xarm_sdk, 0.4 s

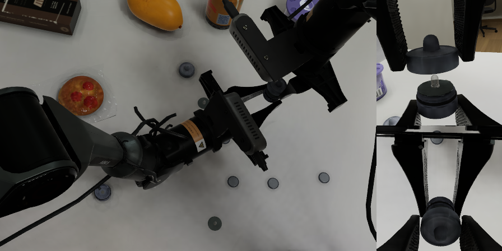R 308 -204 154, -2 13 -99, 85 52 5, 29. L 310 -201 101, 52 -85 -5, -85 -52 -7, 25. Camera 3 -6 708, 39 -10 -92, -1 -99 10
right.set_servo_cartesian([308.4, -204.4, 153.9, 177.2, -6.9, 121.6])
right.set_gripper_position(250)
left.set_servo_cartesian([309.7, -201.1, 101.2, -125.7, -84.8, -112.8])
left.set_gripper_position(217)

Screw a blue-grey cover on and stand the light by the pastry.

right.set_servo_cartesian([310.3, -205.2, 146.4, 176.3, -7.4, 121.6])
right.set_gripper_position(147)
left.set_servo_cartesian([310.4, -203.1, 98.2, -129.5, -85.5, -109.0])
left.set_gripper_position(46)
